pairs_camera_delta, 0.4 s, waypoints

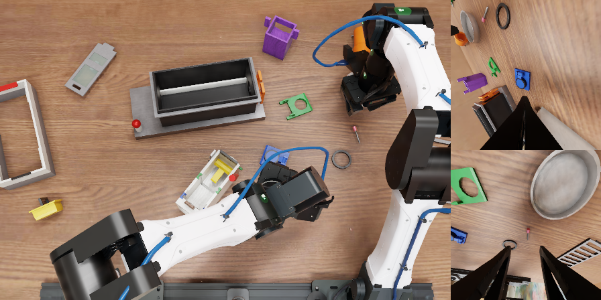R 294 -90 889, 3 49 87, 96 -25 11, 45. L 105 57 843, 18 -25 95, -30 91 30, 0. Camera 895, 1 -31 -95

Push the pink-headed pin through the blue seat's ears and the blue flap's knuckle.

R: position x=+5 y=+2 z=+1 rotation rx=-0.3 ry=+0.8 rz=-0.3 grip=+1 | L: position x=+0 y=+0 z=+0 rotation rx=-0.1 ry=+0.0 rz=-0.1
